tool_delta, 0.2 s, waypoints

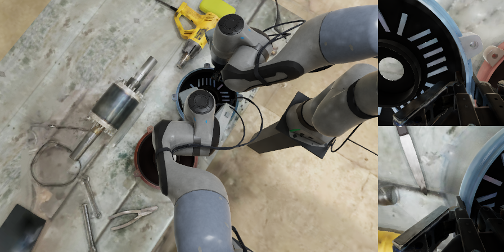R 117 1032 373, 1 100 -4, -36 -3 -93, 13. L 25 1027 163, -2 100 -1, -39 -2 -92, 14. Camera 1130, 0 99 15, 100 0 0

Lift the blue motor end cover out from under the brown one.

R496491518503499500487 L505487522502503497486
